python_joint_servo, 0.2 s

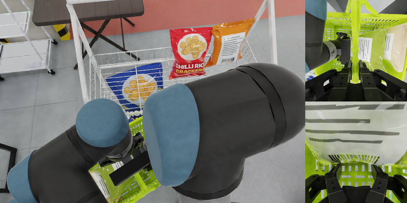R joints -170 -54 144 -175 -69 256, 288 29 777, -14 34 -93, 92 39 0, 58. L joints -240 -115 133 -109 -90 95, 264 64 1076, 0 1 -100, -42 91 1, 11. Camera 152 1 1651, 42 -7 -91, -15 -99 1
right.servo_j([-2.967, -0.939, 2.507, -3.053, -1.204, 4.474])
right.gripper.move(0.058)
left.servo_j([-4.182, -2.000, 2.330, -1.897, -1.572, 1.665])
left.gripper.move(0.011)

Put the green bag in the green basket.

right.servo_j([-2.974, -0.931, 2.508, -3.058, -1.181, 4.477])
left.gripper.move(0.000)
